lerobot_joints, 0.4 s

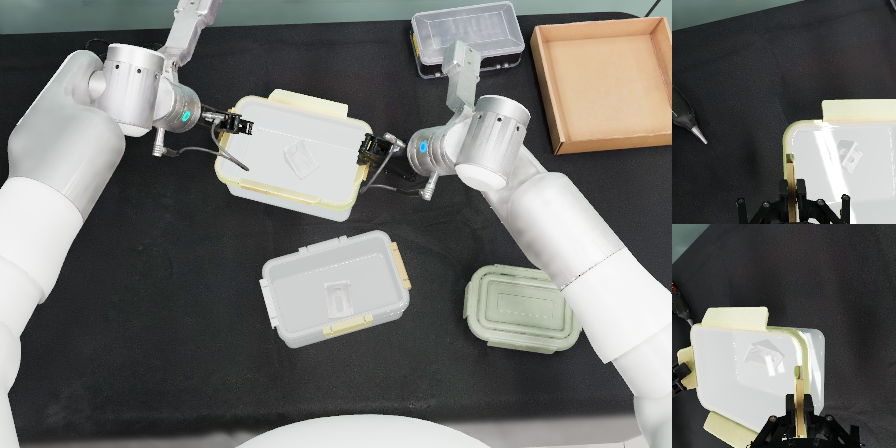R joints 56 21 -52 -64 130 36 -53, 589 -48 96, 36 46 -81, -25 -79 -56, 8. L joints -82 18 95 -39 -100 54 1, 648 145 98, 34 -27 -90, -29 -94 17, 7. Camera 107 14 1055, 38 -1 -93, -4 -100 0
{"right_j1.pos": 56.0, "right_j2.pos": 21.1, "right_j3.pos": -52.2, "right_j4.pos": -63.7, "right_j5.pos": 129.7, "right_j6.pos": 35.8, "right_j7.pos": -52.6, "right_grip.pos": 11, "left_j1.pos": -82.4, "left_j2.pos": 17.9, "left_j3.pos": 95.2, "left_j4.pos": -39.0, "left_j5.pos": -100.3, "left_j6.pos": 53.7, "left_j7.pos": 1.2, "left_grip.pos": 11}

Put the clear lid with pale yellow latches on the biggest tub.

{"right_j1.pos": 52.2, "right_j2.pos": 16.0, "right_j3.pos": -52.8, "right_j4.pos": -71.1, "right_j5.pos": 127.7, "right_j6.pos": 21.6, "right_j7.pos": -58.7, "right_grip.pos": 0, "left_j1.pos": -85.0, "left_j2.pos": 22.5, "left_j3.pos": 102.3, "left_j4.pos": -38.0, "left_j5.pos": -89.4, "left_j6.pos": 52.2, "left_j7.pos": -17.8, "left_grip.pos": 0}
